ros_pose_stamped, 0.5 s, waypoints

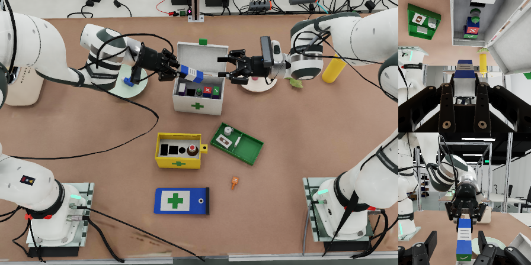R 411 -80 289, 1 100 1, 100 -1 1, 64. L 424 54 250, -3 -86 -51, 100 -3 -1, 33. Camera -231 7 1070, 44 -1 -90, -3 -100 0
right_pose: {position: {x: 0.4109, y: -0.0802, z: 0.2886}, orientation: {x: -0.499, y: -0.498, z: -0.507, w: 0.496}}
right_gripper: {position: 0.0638}
left_pose: {position: {x: 0.4236, y: 0.0538, z: 0.2504}, orientation: {x: 0.622, y: 0.606, z: -0.359, w: 0.342}}
left_gripper: {position: 0.0328}

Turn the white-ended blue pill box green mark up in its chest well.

right_pose: {position: {x: 0.4123, y: -0.0796, z: 0.2875}, orientation: {x: -0.502, y: -0.497, z: -0.504, w: 0.497}}
right_gripper: {position: 0.0642}
left_pose: {position: {x: 0.4171, y: 0.0671, z: 0.2856}, orientation: {x: 0.523, y: 0.516, z: -0.482, w: 0.479}}
left_gripper: {position: 0.0000}
